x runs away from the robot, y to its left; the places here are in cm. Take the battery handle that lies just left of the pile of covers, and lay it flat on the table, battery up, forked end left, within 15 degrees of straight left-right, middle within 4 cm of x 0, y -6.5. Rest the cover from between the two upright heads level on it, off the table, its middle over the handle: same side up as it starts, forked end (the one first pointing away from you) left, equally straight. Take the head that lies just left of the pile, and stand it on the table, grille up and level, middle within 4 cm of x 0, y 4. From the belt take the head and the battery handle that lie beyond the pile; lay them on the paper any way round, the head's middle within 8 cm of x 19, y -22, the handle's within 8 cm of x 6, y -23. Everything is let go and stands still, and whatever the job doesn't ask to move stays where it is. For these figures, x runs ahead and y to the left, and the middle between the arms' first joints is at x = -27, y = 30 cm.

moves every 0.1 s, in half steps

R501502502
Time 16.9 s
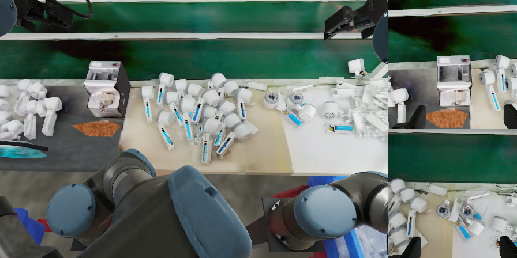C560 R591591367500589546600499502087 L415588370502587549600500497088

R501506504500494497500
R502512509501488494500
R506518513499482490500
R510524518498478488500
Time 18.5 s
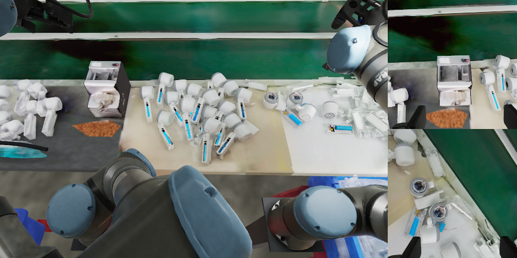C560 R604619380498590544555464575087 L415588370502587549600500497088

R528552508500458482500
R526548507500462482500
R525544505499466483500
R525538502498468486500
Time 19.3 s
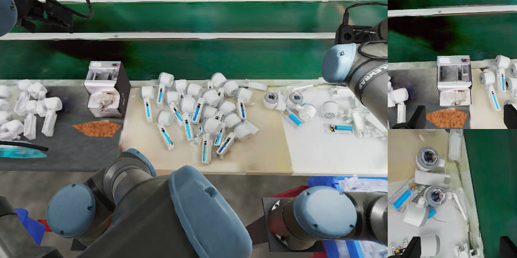C560 R612632381498590543517458589087 L415588370502587549600500497088

R504506499
hold
hold
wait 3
R503504500502496499500
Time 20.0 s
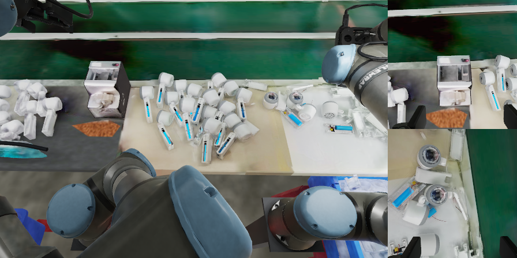C560 R612633381498590543516458590087 L415588370502587549600500497088

R506510501502490496500
R511518501501484494500
R516526500499480493500
R519532497499476490500
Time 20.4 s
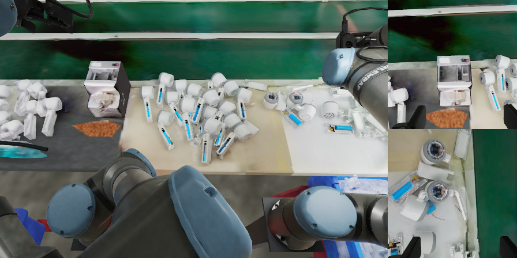C560 R614636381497590543505457590087 L415588370502587549600500497088

R520536496500470487500
R523538496501466486500
R526542494503464485500
R528546493503462485500
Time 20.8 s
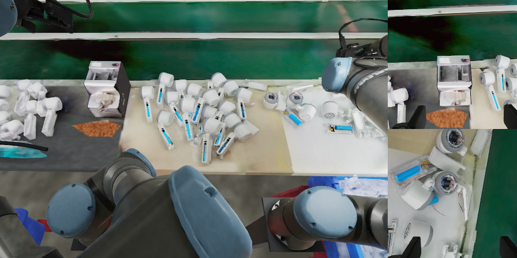C560 R619643380496590543482457588087 L415588370502587549600500497088

R528548490502460483500
R531548487502458483500
R530548483503458482500
R532548482505458481500
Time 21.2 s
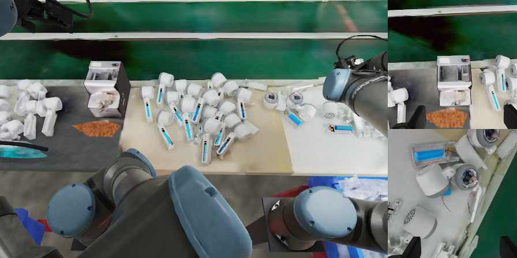C560 R624651378494590544455459579087 L415588370502587549600500497088

R529548481503458479500
R529548479503458479500
R528546477502458480500
R526544475503458482500
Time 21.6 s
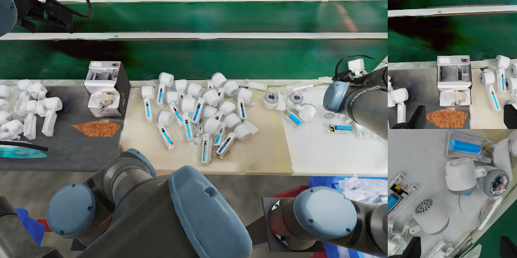C560 R629660374494590544431465563087 L415588370502587549600500497088

R524542475503460482500
R522538474505464481500
R521534475504466483500
R518530477503470485500
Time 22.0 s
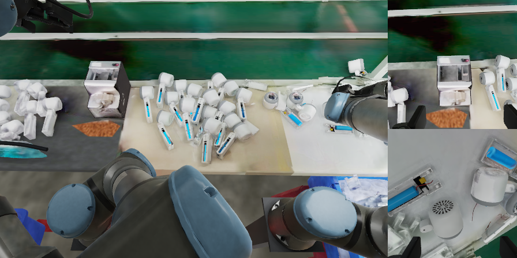C560 R634666369494589545415472544087 L415588370502587549600500497088

R515528480503472487500
R512524483503478487500
R510520484502482490500
R507514489502486493500
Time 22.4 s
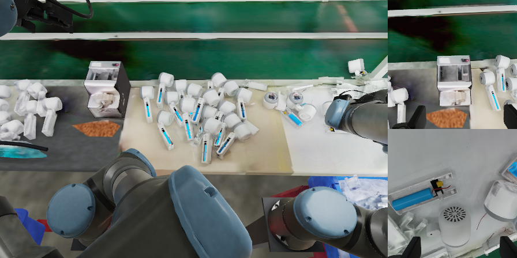C560 R636670366494589546407478531087 L415588370502587549600500497088

R505508493500490497500
R502504499
hold
hold
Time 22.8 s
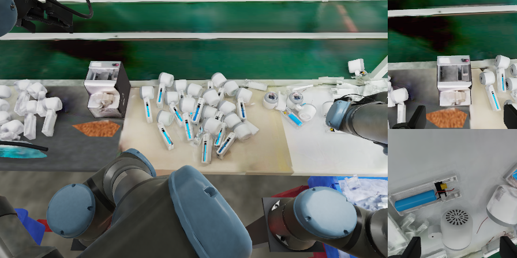C560 R636671365494589546406479528087 L415588370502587549600500497088

hold
hold
R499510506500502500482
R499520508500502500482
R499530511500502500482
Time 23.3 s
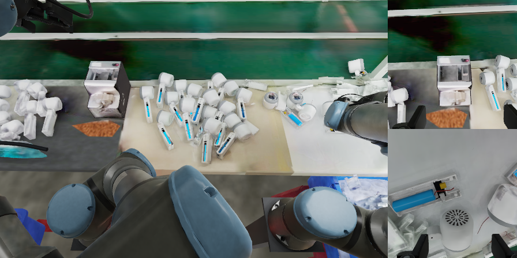C560 R636673367494589546407479529071 L415588370502587549600500497088

R498532510
R498532510499502498500
R498530510
R498530510
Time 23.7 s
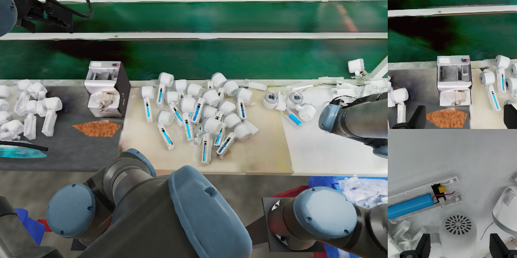C560 R636678369495589546407479529069 L415588370502587549600500497088

R498530510500502500500
R498530510
R499530511
R498526510
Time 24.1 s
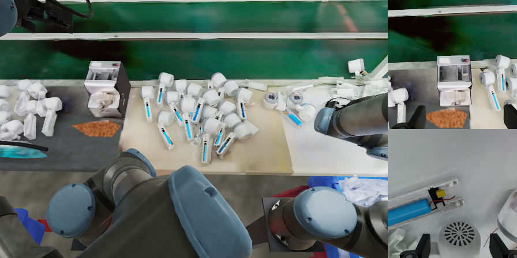C560 R635683371495589546407479530069 L415588370502587549600500497088

R498524510
R499516508
R501514507
R501508504
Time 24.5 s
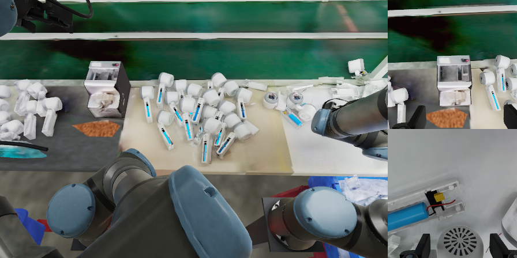C560 R635686372495589546407479530069 L415588370502587549600500497088

R500506503
hold
R500502500
R500502500500500500460
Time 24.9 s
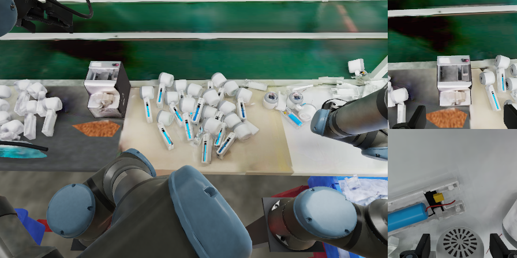C560 R635687373495589546407479530069 L415588370502587549600500497088

R500502500500500500460
R500500500500500500460
R500500500500500500460
R500500500500500500460
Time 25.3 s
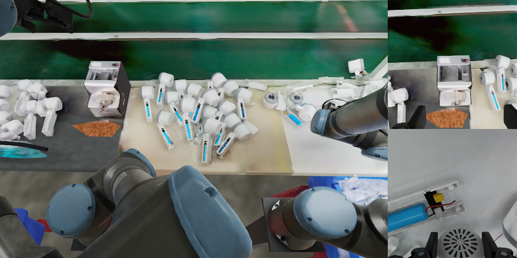C560 R635687373495589546407479530053 L415588370502587549600500497088

R500500500500500500460
R500500500500500500460
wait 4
R501490494
R501480489
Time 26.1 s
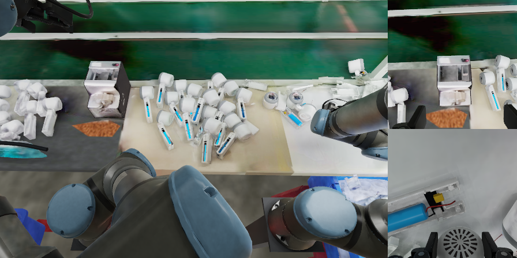C560 R635686372495589546407479530053 L415588370502587549600500497088

R502480490
R502480490
R501478489
R501478492
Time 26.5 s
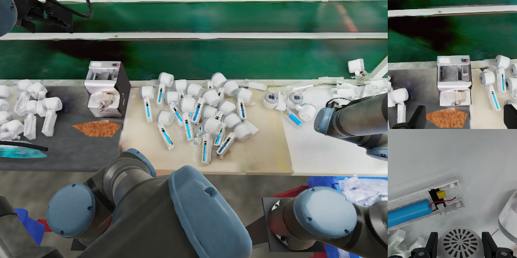C560 R635683371495589546407479530053 L415588370502587549600500497088

R499480490
R501478489
R499480490
R501480489
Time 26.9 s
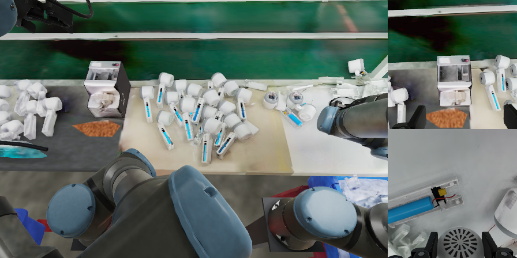C560 R635679369495589546407479530053 L415588370502587549600500497088

R501478489
R502478490
R499480490485502507490
R501476489470504514490
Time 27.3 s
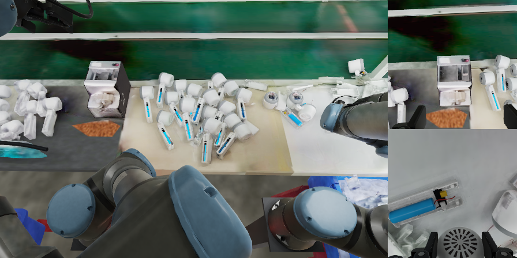C560 R635676366493591541408479532053 L415588370502587549600500497088

R501476492476504512490
R501478492476502512490
R500478487472502513490
R501476492476502512490
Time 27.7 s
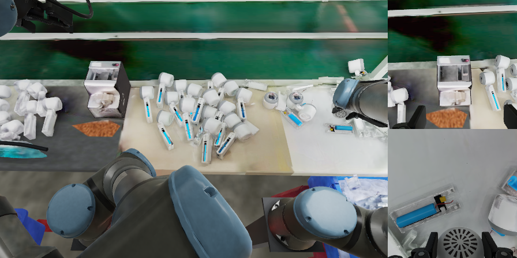C560 R636672364486596524410477538053 L415588370502587549600500497088

R501476494476504512490
R499474498472504513490
R500464500460504518490
R499468498460504518490
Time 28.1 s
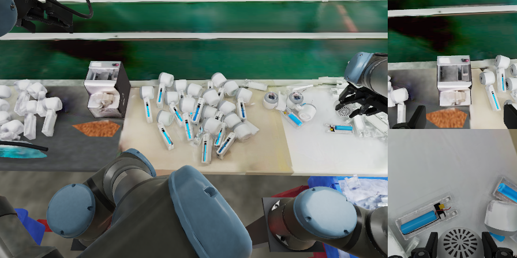C560 R635667363477597505413478544053 L415588370502587549600500497088

R500478500473504512490
R500478500476504512490
R499476498470504514490
R500466500461504519490
